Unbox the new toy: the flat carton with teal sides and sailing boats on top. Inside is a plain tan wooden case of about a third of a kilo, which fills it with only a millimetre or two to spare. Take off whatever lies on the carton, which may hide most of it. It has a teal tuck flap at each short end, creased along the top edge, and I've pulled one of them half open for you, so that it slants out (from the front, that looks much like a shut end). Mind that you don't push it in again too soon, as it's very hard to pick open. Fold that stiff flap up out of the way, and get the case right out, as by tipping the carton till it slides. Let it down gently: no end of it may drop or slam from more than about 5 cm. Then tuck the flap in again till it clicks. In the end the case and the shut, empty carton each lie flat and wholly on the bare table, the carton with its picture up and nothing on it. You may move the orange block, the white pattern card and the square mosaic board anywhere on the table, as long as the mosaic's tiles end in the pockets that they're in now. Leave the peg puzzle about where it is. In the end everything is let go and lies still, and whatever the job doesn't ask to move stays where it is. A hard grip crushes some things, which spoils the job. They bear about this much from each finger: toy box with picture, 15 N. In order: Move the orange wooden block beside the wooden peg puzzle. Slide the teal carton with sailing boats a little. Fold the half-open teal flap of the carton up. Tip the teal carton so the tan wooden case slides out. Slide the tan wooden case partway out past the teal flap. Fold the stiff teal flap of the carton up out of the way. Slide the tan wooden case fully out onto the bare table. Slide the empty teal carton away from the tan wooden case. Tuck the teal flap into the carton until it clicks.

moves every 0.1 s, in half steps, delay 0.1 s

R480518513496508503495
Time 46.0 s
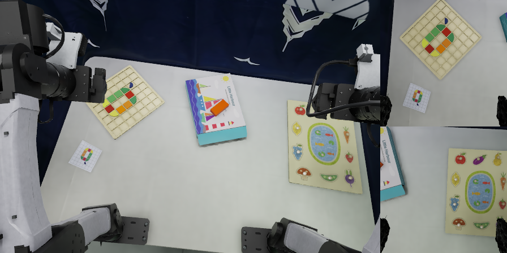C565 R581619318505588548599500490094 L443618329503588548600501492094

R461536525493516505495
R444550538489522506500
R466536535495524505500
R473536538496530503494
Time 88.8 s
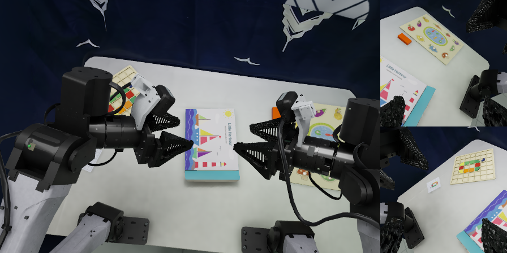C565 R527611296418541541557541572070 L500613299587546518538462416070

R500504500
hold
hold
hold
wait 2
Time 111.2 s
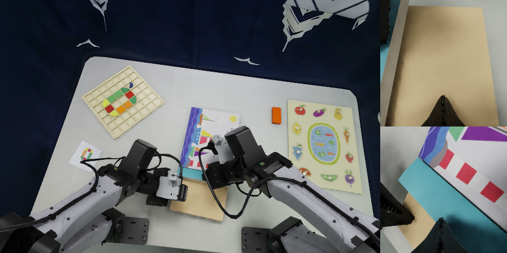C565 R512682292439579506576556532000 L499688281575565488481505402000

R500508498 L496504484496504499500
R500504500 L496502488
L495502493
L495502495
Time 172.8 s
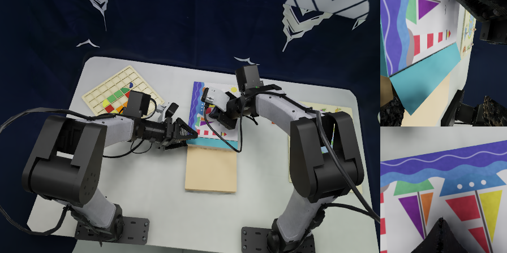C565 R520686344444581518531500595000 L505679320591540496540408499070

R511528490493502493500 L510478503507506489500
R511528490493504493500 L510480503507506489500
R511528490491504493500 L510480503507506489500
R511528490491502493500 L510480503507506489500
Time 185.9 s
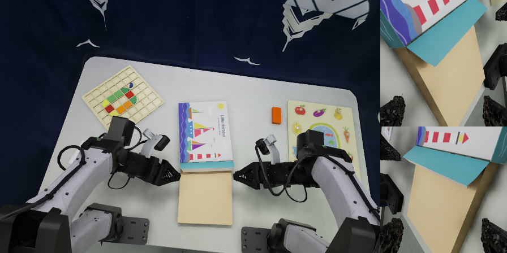C565 R538674292422562510563575522070 L491678294578563492556426462070

R509510584503508496500 L500490564498488500500
R509508596507510495500 L500490579500484500500
R509506602507512495500 L502490589502482500500
R509506596507512495500 L501492585502482500500
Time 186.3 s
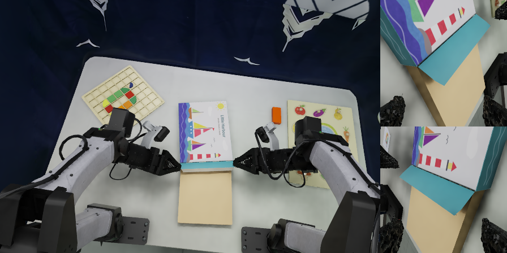C565 R538675304423563512564575518070 L491678302578562495557426466070

R507508598507512495500 L502494589502482500500
R505512602506512497500 L500496595502482502500
R504514590506510497500 L499498585500484502500
R502520593508508497500 L498504591502488502500
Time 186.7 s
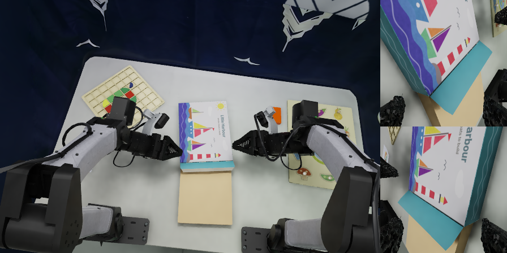C565 R539675316424563515565575515070 L493678313579562500559425469070

R498524595507506495500 L496512595502490502500
R498522579507504495500 L496512577501492504500
R499524583509502495500 L496514579503494504500
R498526579509502495500 L496514575503494504500
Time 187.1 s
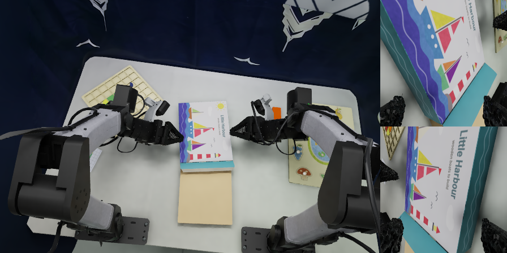C565 R538677325424563516565575514070 L493680323579562501559425470070

R498526575507502495500 L496516575503494504500
R497528567507502495500 L497518567503494504500
R498528559507502495500 L498518559
R497528557509502495500 L497518555
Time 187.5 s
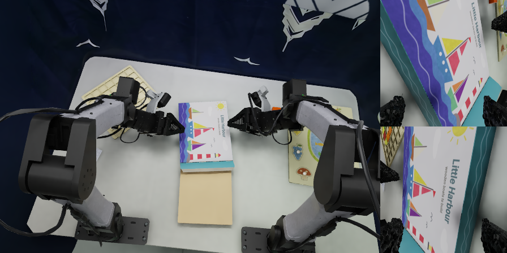C565 R537679333424563516565575513070 L494682331579561502559425470070

R497528551509502495500 L497518551
R499522540509502495500 L495512539
R499522536509502495500 L499514534
R499524534507502495500 L500516530
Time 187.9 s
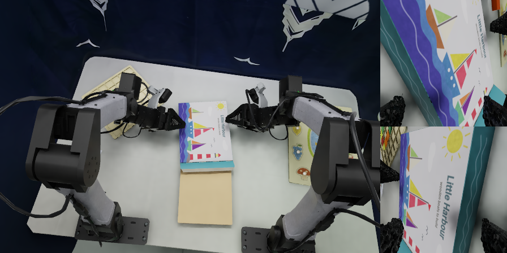C565 R536681337424562517564575513070 L494683334579561503559425470070

R495528535507502495500 L502520530
R495530535507500495500 L504520530
R495530535509500495500 L504520532
R496524533509502495500 L504516530
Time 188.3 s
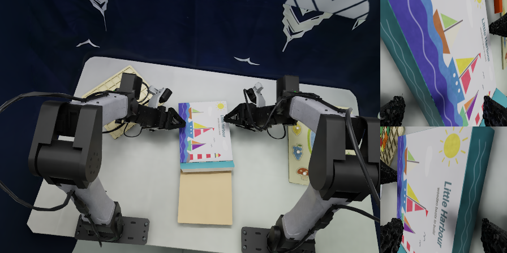C565 R535683338423562516564575513070 L494685336579561503559425471070

R500520528509502495500 L501512526
R501516526509502493500 L501510522
R503518524507502493500 L499510522
R503518522507502493500 L499510520
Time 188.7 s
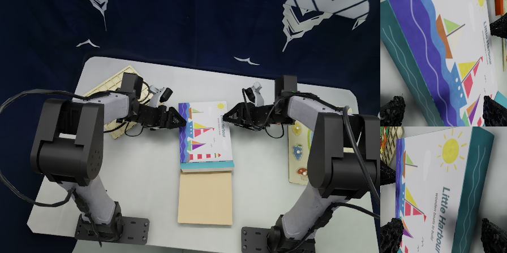C565 R534684339424562517564575513070 L495686337579561504559425471070

R503516524507500495500 L499510520
R503514520507500495500 L498510514
R502510516506500497500 L497508508
R501502510506500497500 L497506504
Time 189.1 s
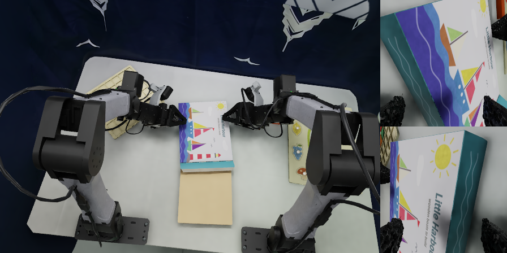C565 R535686341425564518566574515070 L495686339579562504560425472070

R501500506 L498504502
hold
hold
hold
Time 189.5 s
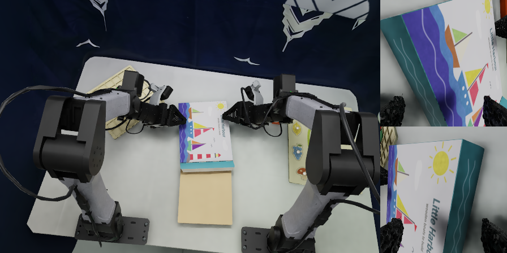C565 R535686342425564519567573516070 L495687339578563505561426472070

hold
R492500499 L508500501
R484500498 L516500500
R477500497 L522498501
R475500495 L525496503500502498500
R472494490499498506500 L526488501501504492500
